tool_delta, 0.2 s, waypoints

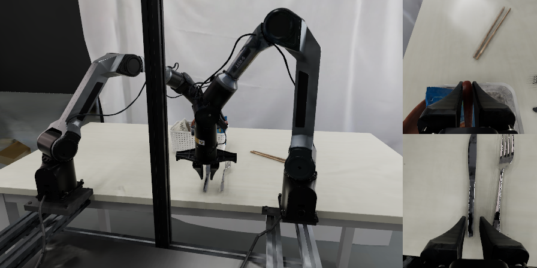R 15 370 753, 3 93 36, 100 0 -9, 21. L 86 306 1046, 69 72 7, -18 27 -95, 12. Camera 413, 0 31 95, 100 0 0

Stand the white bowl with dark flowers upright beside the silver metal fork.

R500500500500500500499 L533502487499501502488
